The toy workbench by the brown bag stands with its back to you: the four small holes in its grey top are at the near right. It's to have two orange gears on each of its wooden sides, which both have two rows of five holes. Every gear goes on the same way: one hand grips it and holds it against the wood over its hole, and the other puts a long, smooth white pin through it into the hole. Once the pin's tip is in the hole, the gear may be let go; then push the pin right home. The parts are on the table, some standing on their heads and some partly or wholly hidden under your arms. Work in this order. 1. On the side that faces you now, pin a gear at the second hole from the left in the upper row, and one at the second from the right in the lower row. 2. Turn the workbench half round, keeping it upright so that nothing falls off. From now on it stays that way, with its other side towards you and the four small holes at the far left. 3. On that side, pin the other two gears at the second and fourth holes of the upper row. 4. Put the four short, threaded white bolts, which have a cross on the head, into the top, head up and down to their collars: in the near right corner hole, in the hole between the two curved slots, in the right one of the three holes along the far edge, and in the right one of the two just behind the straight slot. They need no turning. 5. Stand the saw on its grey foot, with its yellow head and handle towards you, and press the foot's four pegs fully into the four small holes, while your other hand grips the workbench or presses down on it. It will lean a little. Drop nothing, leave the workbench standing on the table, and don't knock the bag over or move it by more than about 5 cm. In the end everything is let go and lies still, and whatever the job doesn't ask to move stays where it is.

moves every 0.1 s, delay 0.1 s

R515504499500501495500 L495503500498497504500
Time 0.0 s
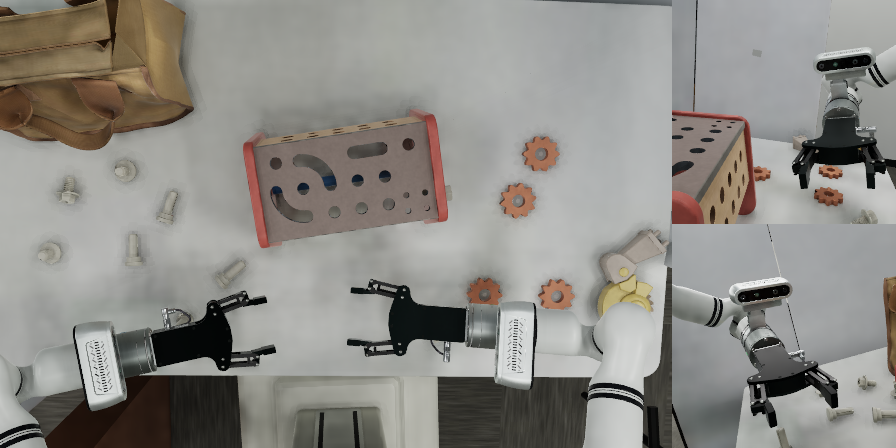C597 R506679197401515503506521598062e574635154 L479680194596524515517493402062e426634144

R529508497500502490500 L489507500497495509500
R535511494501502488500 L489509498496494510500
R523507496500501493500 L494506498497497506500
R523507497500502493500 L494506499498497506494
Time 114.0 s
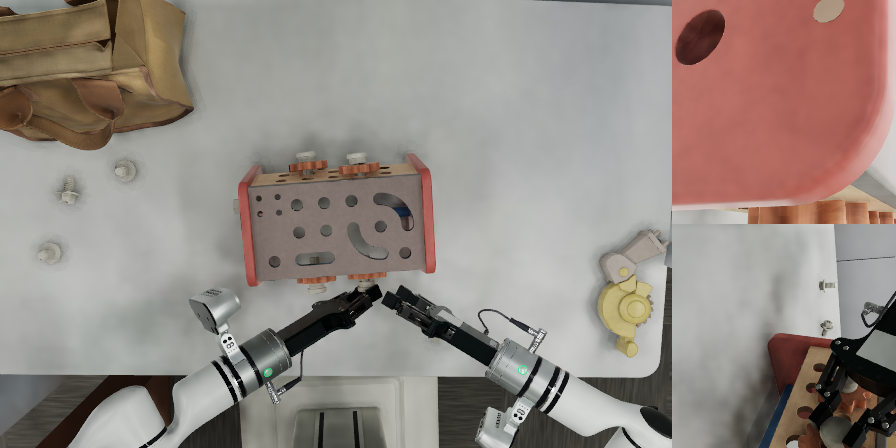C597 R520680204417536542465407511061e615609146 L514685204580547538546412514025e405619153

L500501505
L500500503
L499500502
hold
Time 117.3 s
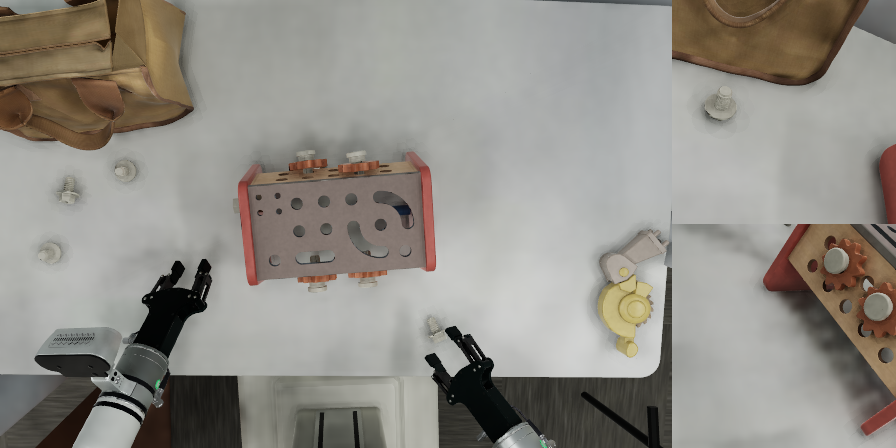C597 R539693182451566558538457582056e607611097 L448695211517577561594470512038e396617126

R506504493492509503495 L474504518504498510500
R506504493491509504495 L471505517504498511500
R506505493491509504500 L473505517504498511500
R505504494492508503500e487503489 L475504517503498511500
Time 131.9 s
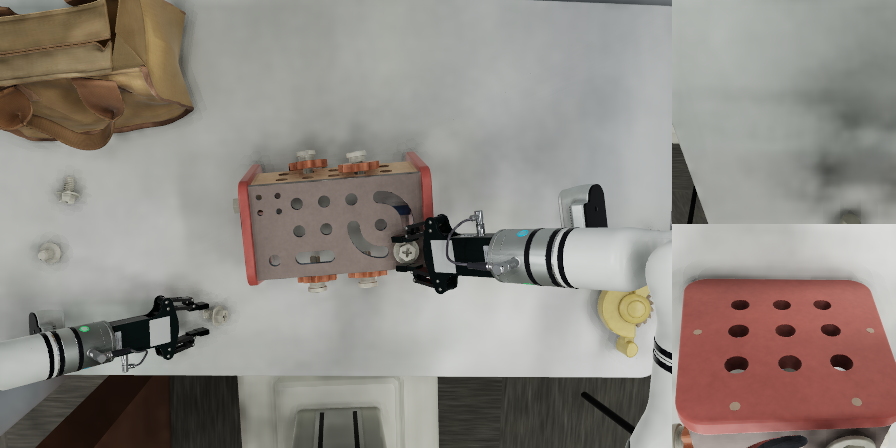C597 R521672219437576488517498401031e579616178 L451706188570571500500500600035e404623142

hold
hold
hold
R500501500500500499514 L504499500500500508500
L508497500500500516500
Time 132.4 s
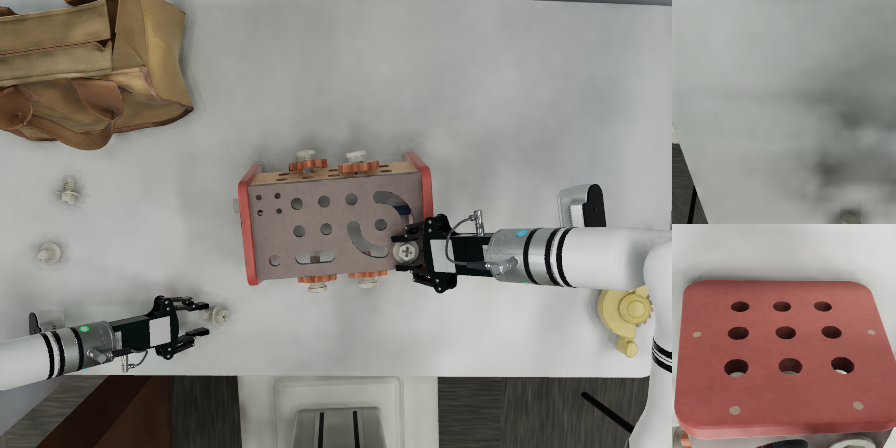C597 R521673219437576488516498401032e579616178 L451706188568573499500501600035e404623141

R501496500500500500507 L508496500502502519500
R503491501 L505498499502502520500
R509483501501499498500 L507497501502502520505
R514477501502498497500 L508496501501502520505
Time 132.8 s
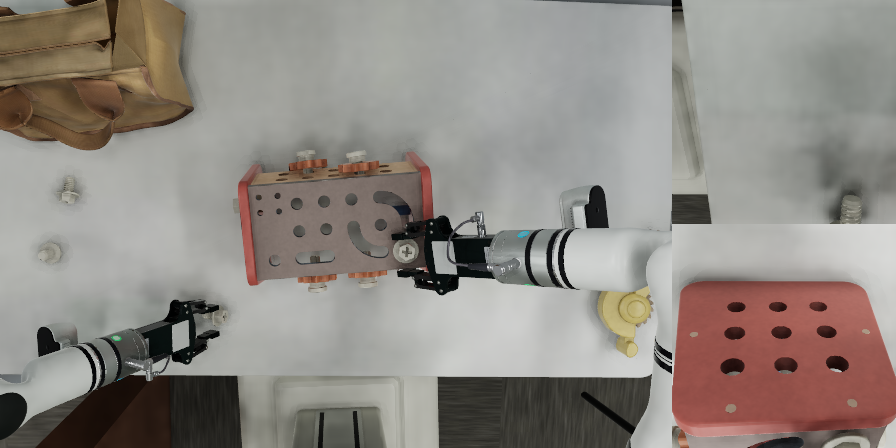C597 R522671219438577487517497401041e579615178 L455704187546589499499501600036e403623138

R524479498504496493500 L509495502501502519505
R533485495506494488500 L510495502502502518500
R524492497504495491500 L508496503502503511500
R525494497504495491500 L509496503501503511500
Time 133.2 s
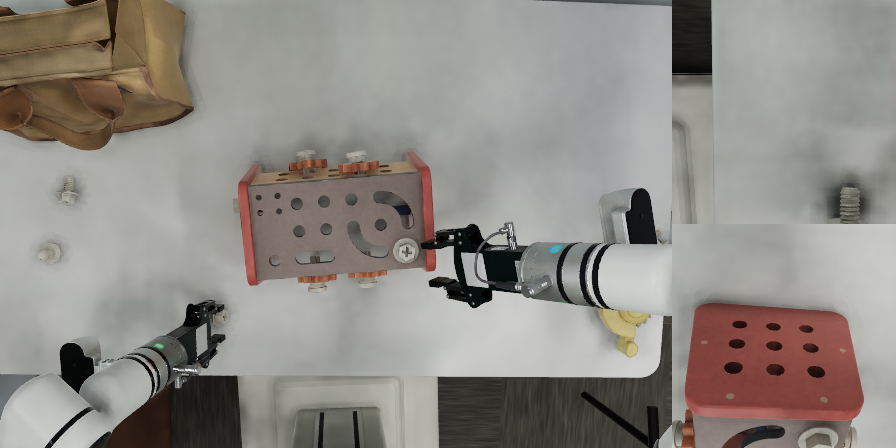C597 R531664217447584488523501403041e583612179 L458702187521598500499500600041e407623147

R532492494506494488500 L508497500500501516500
R526493496505496490500 L513495502501502510500
R528499495504495490500e519489497 L511495502501502511500
R534501494505493487500e523487495 L508496500500501516500
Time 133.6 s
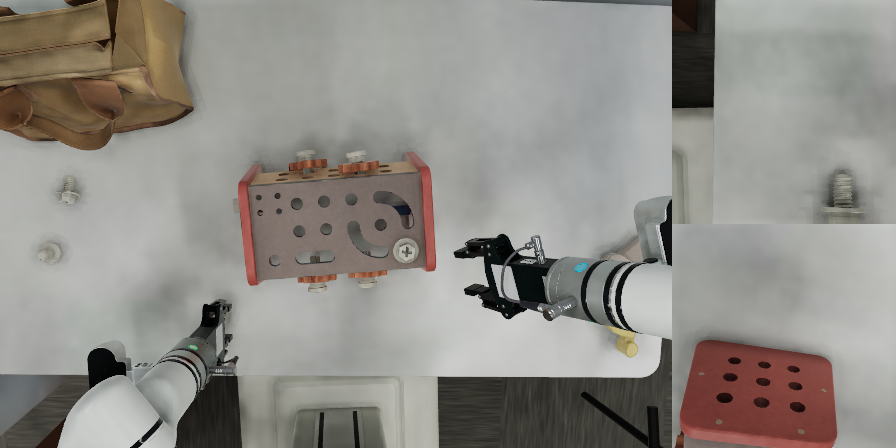C597 R541662215461591490532503405041e587610178 L460701188503600500499500600041e416625157

R526498498505497491500 L512496502500503511500
R525503496505496491500 L511496501500502511505
R532509493505494488500 L509496500500501515505
R527507495504496491500e517492492 L512496500501502511500
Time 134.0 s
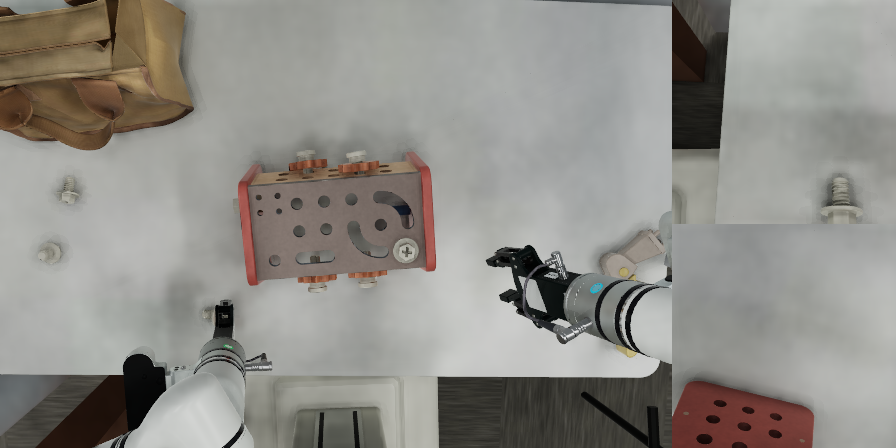C597 R553664213476597494540505408041e593607176 L462699188483598499499501600044e429624166

R525509495504495491500e519492491 L511495500501502511500e531489520
R530512496506494489500 L509495500500501514500e538484522
R527512496504496490500 L511495502500502511500
R527513495504496490505 L508498500500502505500
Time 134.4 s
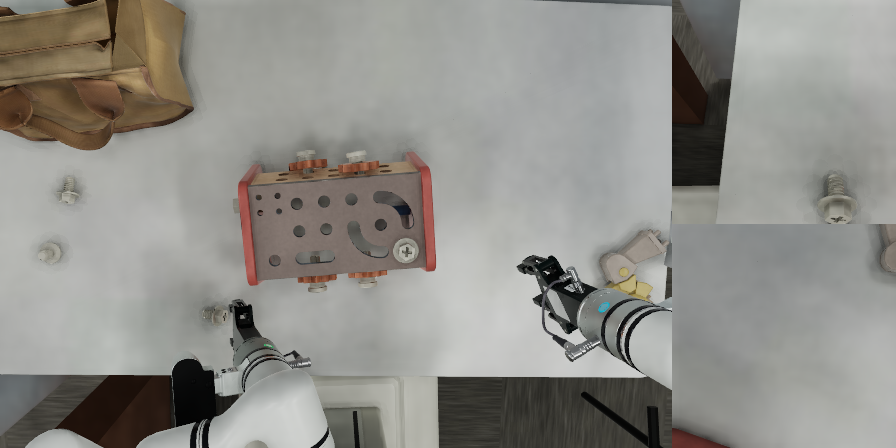C597 R564669211491600499548504412041e600606172 L465697188465594500499500600045e443621173

R530515495506494489505 L503499499
R527513495504495491500e515497487 Le498489511
R527513495504495490500e514496487 Le498486513
R530514496506495489500 L500499504
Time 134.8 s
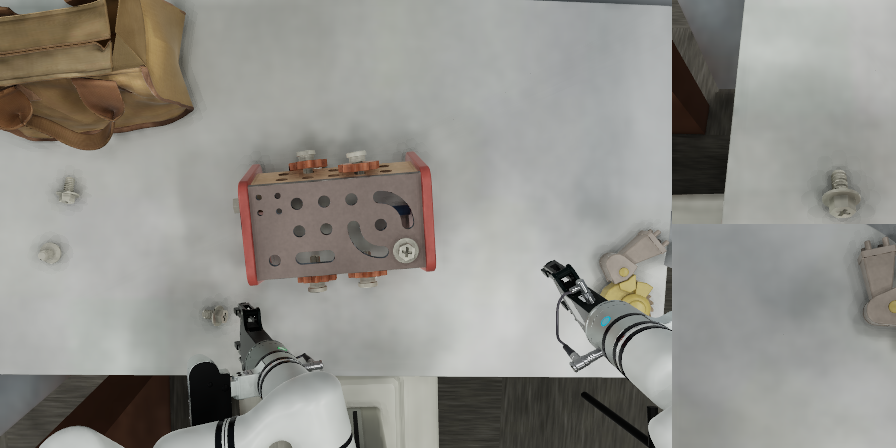C597 R574675209505600506555502417046e604607167 L466697187463593499500501600045e447618175

R526513495505496490500
R527513495505495490500
R530515495506494489500 Le499488510
R527513494504496490500 Le499486511
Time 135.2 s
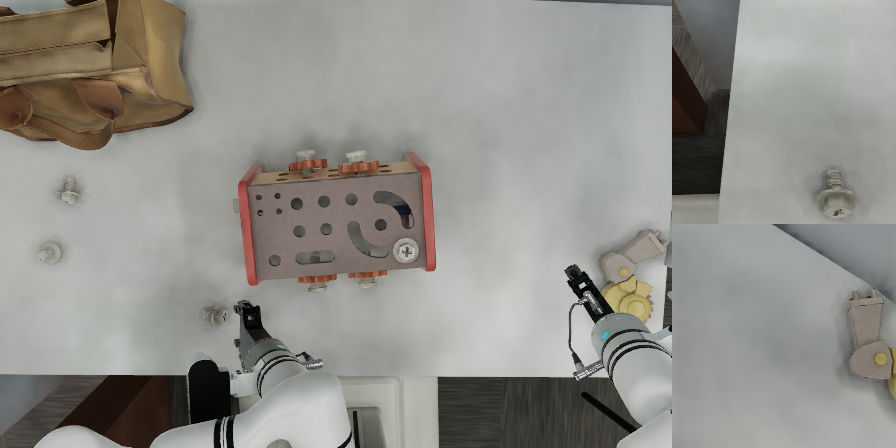C597 R585681207520597515562499422046e608608161 L466697187463593500500500600045e446617177

R526512495504496490505 L499499503
R527513496505494490505
R525512494504495491500
R515505497503498495500
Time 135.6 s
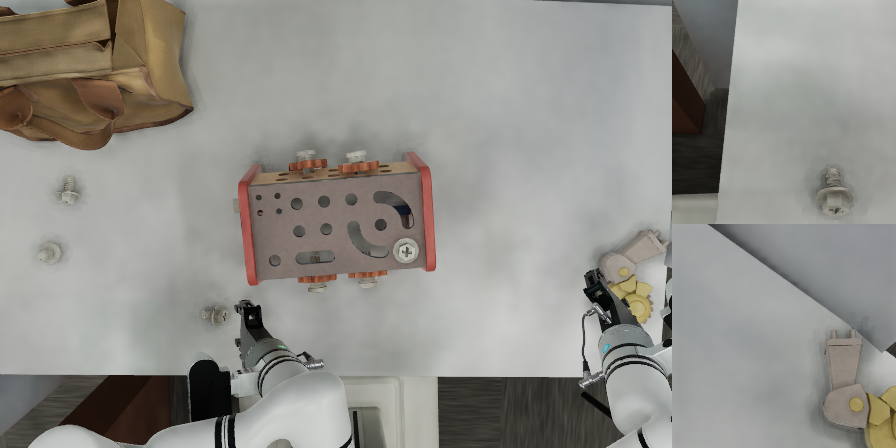C597 R596687204532592522568494427050e611610154 L466697188463593500501500600045e446614179

R511504498503498496500 Le500490508
R513506498503498495500 Le500489508
R513506496502498496500 L500499502
R510504498502498497500
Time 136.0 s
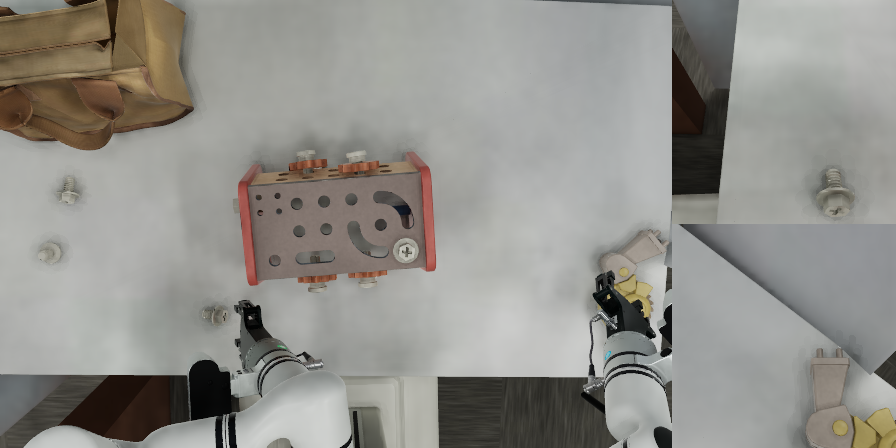C597 R602689203538589527570492429050e612611150 L466697188463593500501500600045e446612180

R509504498501499497500
R507503499501499497500
R506502499
R504503498501499498500 Le501492505
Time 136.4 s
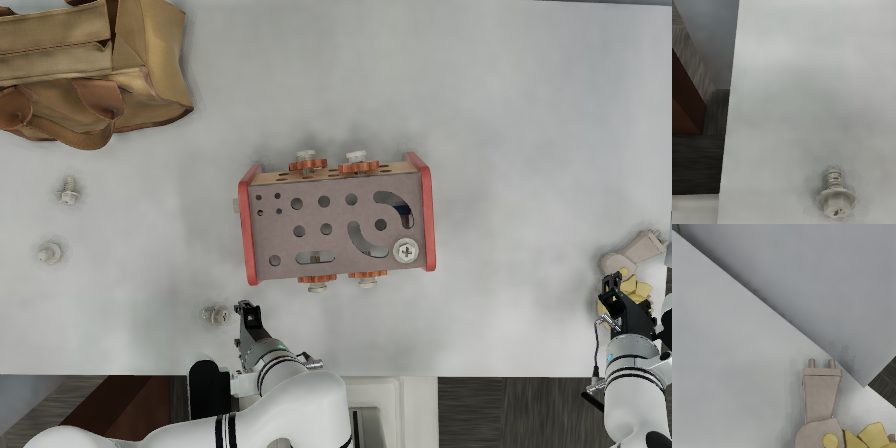C597 R605691203541587530571490430050e613612147 L466697188463593500500500600045e446612181

R506503499 Le501492505
R505503498501499498500e503494501
R504501499e504492504
R503497502
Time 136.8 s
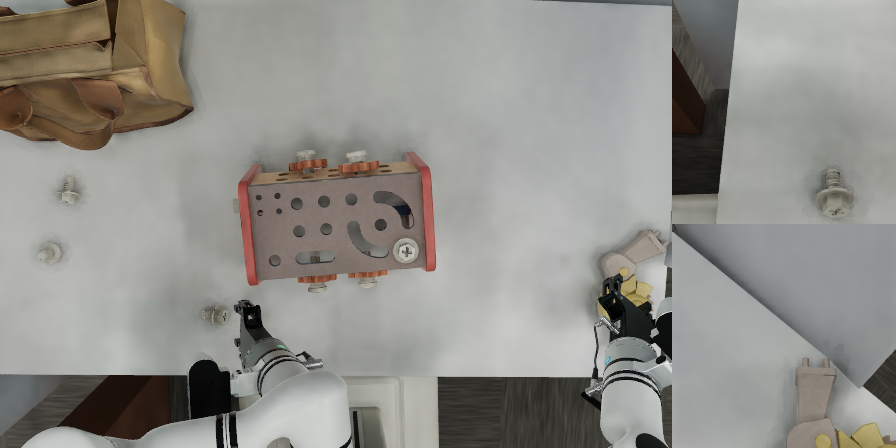C597 R607693202542585531572489431050e613611147 L466697188463593500500500600045e446610182

R501498502
hold
hold
hold
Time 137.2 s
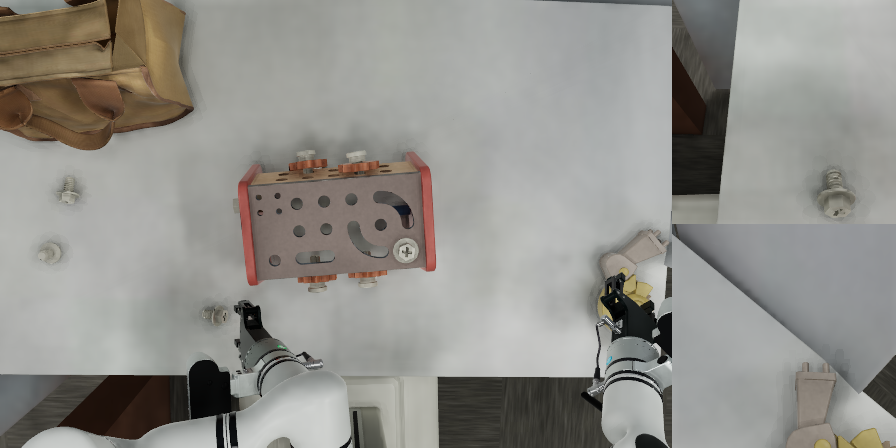C597 R607692202543585531572489431050e614610147 L466697188463593500500500600045e446610182

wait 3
L490511499
L480522499500502500500
L484517499
L491513499
